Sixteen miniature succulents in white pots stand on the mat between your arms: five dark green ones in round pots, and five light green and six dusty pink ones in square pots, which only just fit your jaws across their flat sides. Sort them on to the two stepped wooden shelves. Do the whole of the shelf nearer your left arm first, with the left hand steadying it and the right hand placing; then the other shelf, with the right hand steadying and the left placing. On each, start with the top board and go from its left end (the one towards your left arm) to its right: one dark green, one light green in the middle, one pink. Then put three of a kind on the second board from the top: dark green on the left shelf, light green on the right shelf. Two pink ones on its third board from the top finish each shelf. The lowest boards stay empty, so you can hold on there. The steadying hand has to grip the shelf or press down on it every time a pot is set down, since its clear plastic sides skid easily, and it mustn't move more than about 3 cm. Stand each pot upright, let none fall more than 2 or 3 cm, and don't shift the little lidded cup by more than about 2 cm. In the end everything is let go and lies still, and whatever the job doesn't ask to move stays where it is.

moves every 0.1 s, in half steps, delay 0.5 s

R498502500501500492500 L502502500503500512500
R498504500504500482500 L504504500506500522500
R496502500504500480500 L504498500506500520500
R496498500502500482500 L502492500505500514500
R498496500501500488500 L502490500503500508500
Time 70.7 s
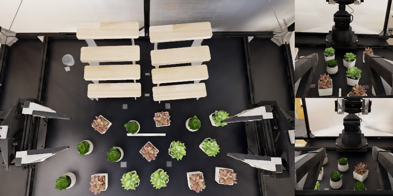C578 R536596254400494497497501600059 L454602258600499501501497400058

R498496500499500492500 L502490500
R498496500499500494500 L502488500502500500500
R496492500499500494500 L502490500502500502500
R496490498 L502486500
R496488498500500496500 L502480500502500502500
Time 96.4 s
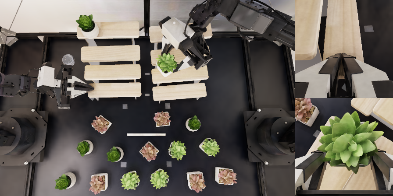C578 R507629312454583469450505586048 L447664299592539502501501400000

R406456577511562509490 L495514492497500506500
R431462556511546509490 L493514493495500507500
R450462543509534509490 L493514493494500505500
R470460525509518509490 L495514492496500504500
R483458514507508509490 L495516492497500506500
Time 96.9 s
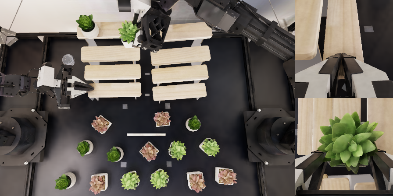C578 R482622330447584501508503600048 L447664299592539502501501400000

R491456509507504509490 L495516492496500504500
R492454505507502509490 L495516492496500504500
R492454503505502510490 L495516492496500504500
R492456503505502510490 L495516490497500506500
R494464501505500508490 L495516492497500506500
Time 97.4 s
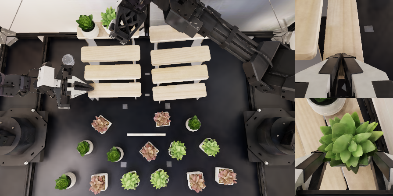C578 R473623337449585516531501595048 L447664299592539502501501400000

R498476500503500506490 L493516493495500507500
R498478500 L493516493495500507500
R500480500 L495516492497500506500
R502482500 L495516490497500506500
R502486500 L495516492497500506500
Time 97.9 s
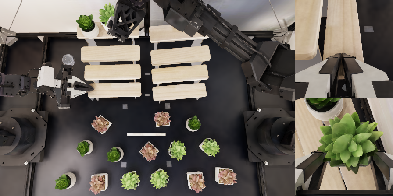C578 R472620338448583517531500595048 L447664299592539502501501400000

R502492500 L493516493497500506500
L493516493497500506500
L495516492497500506500
L495516492497500506500
L495516492497500506500
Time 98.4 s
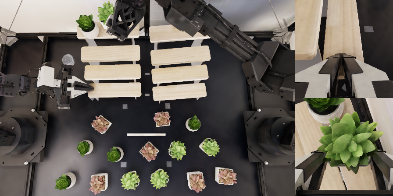C578 R472618338446582518531500595048 L447664299592539502501501400000

L495516492497500506500
R498510500 L493516493497500506500
R492520501 L495516492497500506500
R490530503 L493516491495500507500
R486540501 L495516490497500506500
R488548501 L493516493497500506500
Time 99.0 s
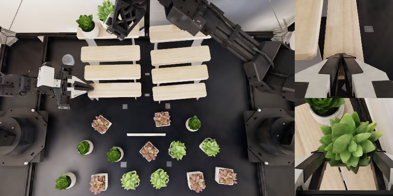C578 R472617338446582518531500595048 L447664299592539502501501400000

R490550499 L493516493497500506500
R492552499 L495514490497500506500
R494548499 L495516492497500506500
R494540497 L495516492497500506500
R496534496 L495516490495500507500
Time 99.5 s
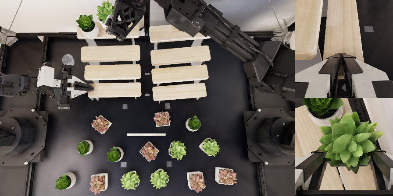C578 R471619339444581519532500595048 L447664299592539502501501400000

R496530496 L495516490497500506500
R496528496 L493516491497500506500
R496526496 L493516493495500507500
R496526496 L493514493495500507500
R496524496 L493514491497500506500
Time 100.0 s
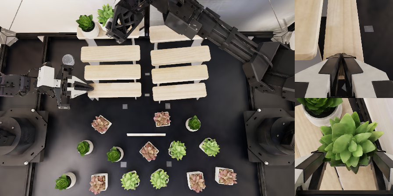C578 R470623339444581519532500595048 L447664299592539502501501400000

R498516498 L495516492497500506500
R498508498 L495516492496500504500
R500506500 L495516490496500504500
L495516490497500506500
L495516492497500506500
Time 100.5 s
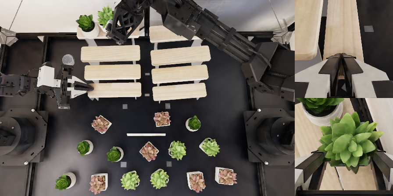C578 R470625339445582518532500595048 L447664299592539502501501400000

L495516490495500507500
L493516491495500507500
L493516491495500507500
L493514491497500506500
L493514491497500506500
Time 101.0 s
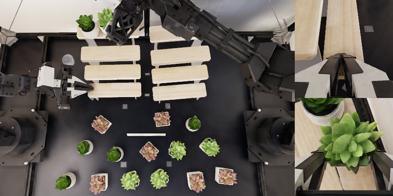C578 R470625338445582518532500595048 L447664299592539502501501400000

L495514492496500504500
R500504502 L495516492494500505500
L495518490495500507500
L495516490495500507500
L495516490495500507500
L495516490497500506500
R502502500500500500514 L495516492497500506500
R502502500500500500511 L495516492497500506500
R502504500500500500509 L495516490495500507500
R500492502 L495514490495500507500
R500488502 L495514490497500506500
R500488502 L493514493497500506500
R500488502 L495514492496500504500
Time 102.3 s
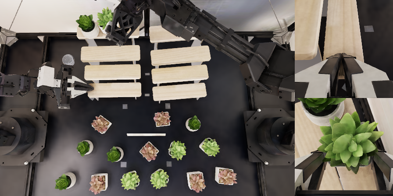C578 R470627338446582518531500595056 L447664299592539502501501400000

R502476502 L495514492496500504500
R504460502 L495514490496500504500
R508450501 L495516490496500504500
R510446501 L495516490496500504500
R514440503 L495516490495500507500
R514436501 L495516490495500507500
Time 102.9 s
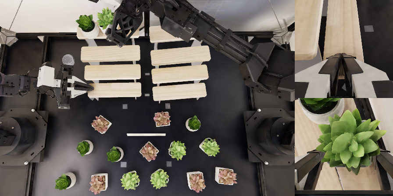C578 R470627338446582518531500595057 L447664299592539502502501400000

R515440485 L495516490495500507500
R515444471500502500500 L493516491497500506500
R512454435500500496500 L493516491497500506500
R506466403499498492500 L493516493495500507500
R495484370497494490500 L495516490495500507500
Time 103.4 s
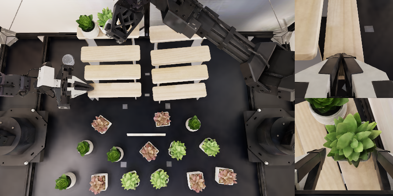C578 R471619337446583517530500595057 L447664299592539502502501400000

R489498352497490486500 L495516490497500506500
R485518351497488484500 L495516490497500506500
R481532355496488482500 L493516491497500506500
R480544361497488484500 L493514491495500507500
R480550367497488484500 L493514491497500506500
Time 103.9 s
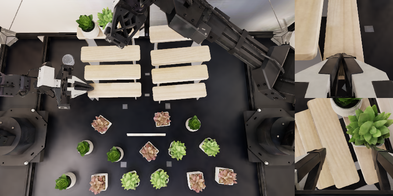C578 R472613324450585516530500595057 L447664299592539502502501400000

R480558369497488484500 L493516491497500506500
R478564369499488484500 L495514490496500504500
R480574369499490486500 L495516490494500505500
R480574367499490486500 L493518491494500505500
R482574365499488488500 L495518490495500507500
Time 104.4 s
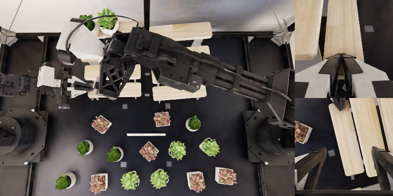C578 R467620292458590509520500598057 L447664299592539502502501400000

R482574367501488490500 L495516490497500506500
R480566369502490496500 L495516490497500506500
R480564367502490498500 L495516490497500506500
R480562369502488500500 L493516491497500506500
R482564369500488500500 L495514490497500506500
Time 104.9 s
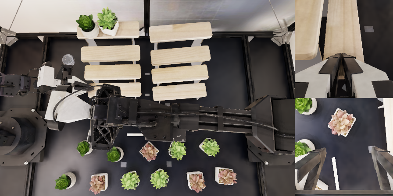C578 R462633262466594503511500599057 L447664299592539502502501400000

R484558383500490502500 L495514490497500506500
R487550399500492502500 L495514490497500506500
R490536427500494504500 L493514491497500506500
R491526449 L493514491494500505500
R492514477 L495514490494500505500
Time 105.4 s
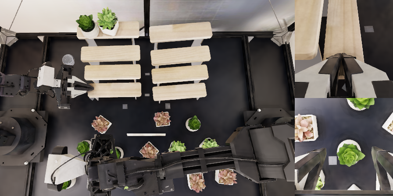C578 R458647233468595500501500600057 L447664299592539502502501400000

R493508495 L495514492494500505500
R494502503 L493516491494500505500
R496500502 L495516490494500505500
R496502504 L495516490495500507500
R496502502 L495516490497500506500
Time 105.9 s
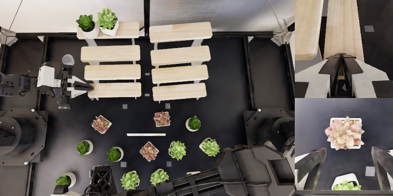C578 R457655216467594498495501600057 L447664299592539502502502400000

R498500502 L495516490497500506500
L493516491495500507500
L493516491497500506500
L493516491496500504500
R500526500 L495516490497500506500
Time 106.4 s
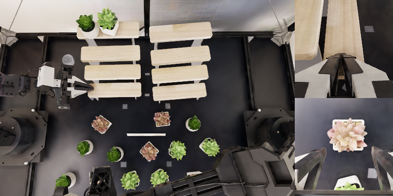C578 R456655216466594498496500600057 L447664299592539502502501400000

R500552500 L495516490495500507500
R502568500 L495516490495500507500
R504566500 L493516491495500507500
R504542500 L493514491497500506500
R506526501 L495514490497500506500
R506512499 L495514490495500507500
R504508500 L495516490494500505500
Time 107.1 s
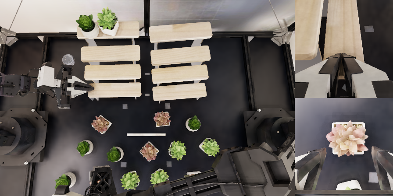C578 R456660216465594498497500600057 L447664299592539502502501400000

R504508500 L493516491494500505500
R504506500 L495516490494500505500
R504508500 L495516490497500506500
R502504500 L495516490497500506500
L493516491497500506500
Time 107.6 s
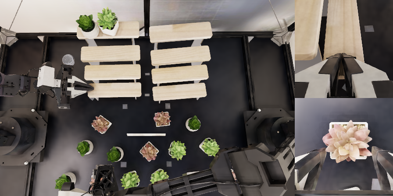C578 R456665216466594499497500600057 L447664299592539502502501400000

L495514490496500504500
R502522500 L493516491497500506500
R500542500 L495516490497500506500
R500546500 L495516490497500506500
R500540498 L495516490497500506500
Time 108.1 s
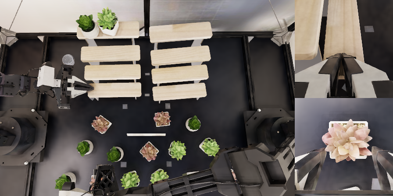C578 R456666216466594499497500600057 L447664299592539502502501400000

R500522498 L493514491497500506500
R500510498 L495514490496500504500
L493514491497500506500
L495516490497500506500
L495516490497500506500
L495516490494500505500
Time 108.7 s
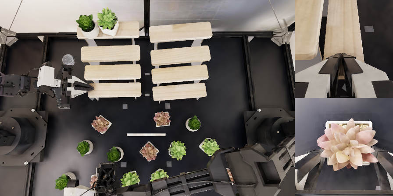C578 R456674216466594499497500600057 L447664299592539502502501400000

L493516491494500505500
L493516491494500505500
L495516490497500506500
L493516491497500506500
L493516491497500506500
R500498500500500500472 L493516491497500506500
R500498500500500500472 L495516490497500506500
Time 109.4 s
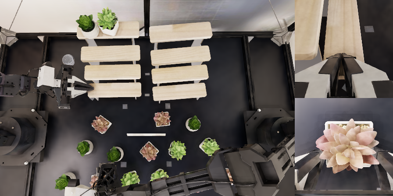C578 R456674216466594499497500600057 L447664299592539502502501400000

R500498500500500500480 L495516490497500506500
R500498500500500500480 L495516490497500506500
R500500500500500498480 L493516491497500506500
R500472500 L493516491497500506500
R500446502 L493516491497500506500
R499422512500502502490 L495516490497500506500
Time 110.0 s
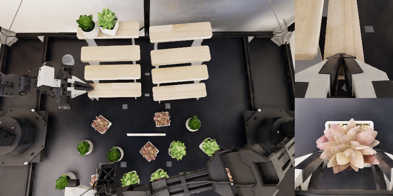C578 R456674216466594499497500600050 L447664299592539502502501400000

R494398523501502506490 L495514490497500506500
R495382559499508508490 L493516489497500506500
R500376594499514510490 L493514491497500506500
R508384632499520508490 L495514490497500506500
R515396649501524506490 L495516490497502506500
R521408651500524504490 L495516490494500505500
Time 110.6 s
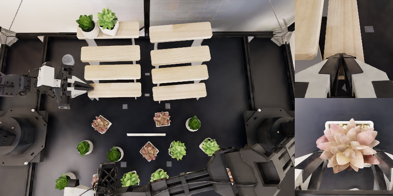C578 R459669217471596500498499600050 L447664299592539502502501400000

R529412644500522504490 L493516491494500505500
R533416642500522504490 L493516491494500505500
R537420643500522504490 L495516488497500506500
R541424643500522504490 L493516491497500506500
R543428645500522504490 L495516490497500506500
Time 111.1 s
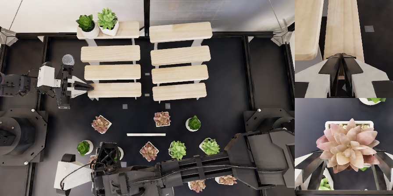C578 R461650240469595504511499599050 L447664299592539502502501400000

R545428645500524504490 L493516491497500506500
R547424642500524504490 L495514490497502506500
R549432642500522504490 L493514491497500506500
R547432644502522504490 L495514490497500506500
R545440647503522506490 L495516490497500506500
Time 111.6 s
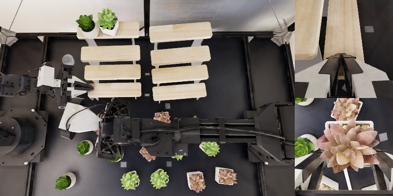C578 R469637269469595509527499596050 L447664299592539502502501400000

R547446648503522506490 L493516489494500505500
R543456649503520506490 L493516491494500505500
R541464651503520506490 L495514490496500504500
R532484638502516504490 L495516490497500506500
R525502624500514502490 L495516490497500506500
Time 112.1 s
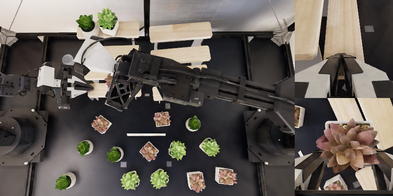C578 R480627299473595514543499590050 L447664299592539502502501400000

R514506591500508502490 L495516488497500506500
R506508568 L493516491497500506500
R501502536 L493514491497500506500
R500498518 L493514491497500506500
R499496510 L495514490497500506500
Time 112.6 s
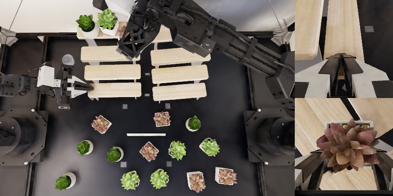C578 R488622328473594519555499583050 L447664299592539502502501400000

R499496508 L495516490494500505500
R499494508 L495516490494500505500
R499496508 L493516489494500505500
R501498506 L495516488497500506500
R503498506 L495516488497500506500
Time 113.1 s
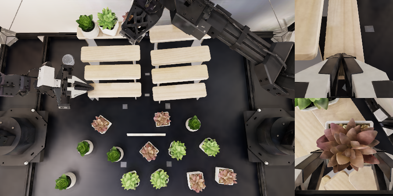C578 R489624336473594519557499582050 L447664299592539502502502400000

R503498506 L493516491497500506500
R500498504 L493516491497500506500
L493516491497500506500
L495516488497502506500
L495514488497502506500
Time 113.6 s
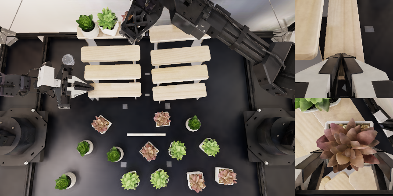C578 R489623336472594519556499583050 L447664299592539502502501400000

L495516488497500506500
R496502502 L493516491497500506500
R490506505 L495516490497500506500
R488512505 L495516490497500506500
R488518503 L495514490496500504500
R492518501 L493514491497500506500
R494516499 L495514490495500507500
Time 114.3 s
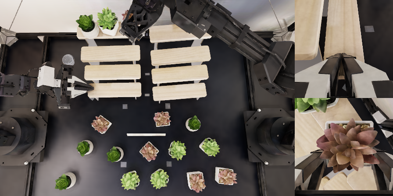C578 R489623337472594520556499583050 L447664299592539502502501400000

R496508498 L495514490496500504500
R498510496 L495516490496500504500
R502508496 L495516490494500505500
R502510496 L495516488494502505500
R500508496 L495516490495500507500
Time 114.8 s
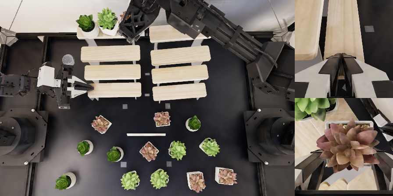C578 R487626338472594520556500583050 L447664299592539502502502400000

R502508496 L493516491495500507500
R502508496 L493516491497500506500
R502508498 L493516491497500506500
R502506498500502498514 L493516491495500507500
R502506498500502498509 L493516491495500507500
R502506496498500498507 L493516491497500506500
R498500496 L493516491497500506500
L493516491495500507500
